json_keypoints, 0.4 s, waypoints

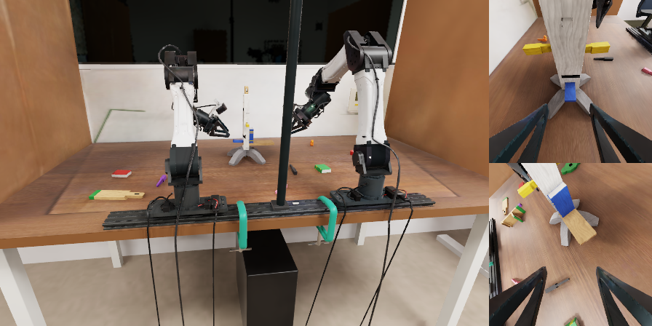R 384 -120 131, 13 69 -72, 82 -48 -31, 70. L 435 126 118, 1 -85 -52, -100 0 -1, 59. Camera -597 174 378, 93 -11 -36, -12 -99 0
{"right": {"points": [369.1, -202.4, 217.2, 347.3, -98.7, 145.2, 420.9, -141.7, 117.1]}, "left": {"points": [434.1, 228.4, 180.8, 395.3, 125.8, 118.1, 474.5, 125.9, 118.9]}}

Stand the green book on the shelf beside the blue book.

{"right": {"points": [344.7, -220.1, 242.2, 328.6, -140.6, 143.3, 376.9, -211.0, 118.7]}, "left": {"points": [434.1, 228.1, 181.0, 395.4, 125.5, 118.2, 474.5, 125.6, 119.0]}}
